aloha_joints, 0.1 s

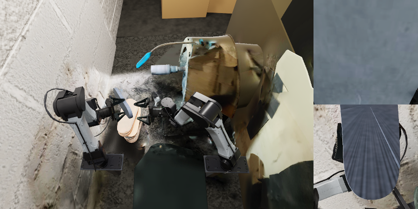R joints 50 131 53 70 -35 108, 261 142 419, 10 99 -12, -40 -7 -91, 98. L joints 16 116 24 48 74 -72, 306 231 383, 46 -87 -19, 46 5 89, 87. Camera -163 10 1274, 48 3 -88, 2 -100 -2
[0.285, 2.032, 0.416, 0.840, 1.294, -1.256, 0.89, 0.864, 2.287, 0.922, 1.217, -0.602, 1.888, 1.00]

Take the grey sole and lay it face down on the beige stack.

[0.293, 1.989, 0.421, 0.841, 1.334, -1.232, 0.61, 0.856, 2.299, 0.937, 1.234, -0.610, 1.884, 1.00]
